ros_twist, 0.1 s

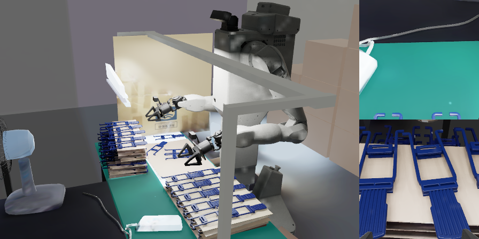R 457 -319 237, 92 -5 -38, -5 -100 1, 61. L 437 249 214, 92 1 -39, 0 -100 -2, 89. Camera 950 1645 960, -31 -89 -34, -94 33 0

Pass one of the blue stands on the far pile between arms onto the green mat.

right_twist: {linear: {x: 0.012, y: -0.128, z: 0.000}, angular: {x: -0.02, y: 0.05, z: -0.09}}
right_gripper: {position: 0.053}
left_twist: {linear: {x: 0.000, y: 0.000, z: 0.000}, angular: {x: 0.00, y: 0.00, z: 0.00}}
left_gripper: {position: 0.089}
